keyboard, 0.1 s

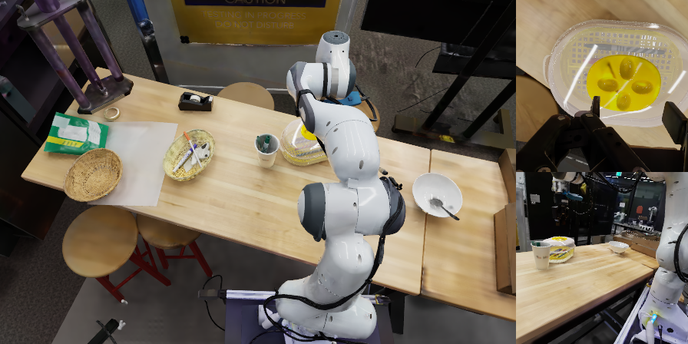R 217 992 754, 2 100 1, -96 2 -27, 63. Camera 1202, 0 88 47, 100 0 0

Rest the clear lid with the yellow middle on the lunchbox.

> f1 z24
